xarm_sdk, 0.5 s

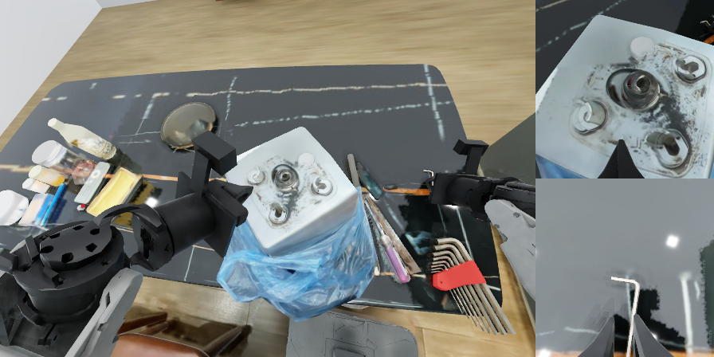R 560 -103 14, 58 11 -81, 4 -99 -12, 13. L 400 282 255, 64 -37 -68, -51 -86 -1, 0. Camera 290 176 556, 40 23 -89, 16 -97 -18
right.set_servo_cartesian([560.0, -102.7, 13.6, -171.9, -35.4, -2.6])
right.set_gripper_position(124)
left.set_servo_cartesian([399.7, 282.5, 254.6, -179.1, -47.5, -31.3])
left.set_gripper_position(0)

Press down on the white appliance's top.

right.set_servo_cartesian([558.5, -86.6, 80.9, -171.4, -37.5, 4.2])
right.set_gripper_position(98)
left.set_servo_cartesian([403.3, 280.8, 248.6, -178.9, -47.8, -31.5])
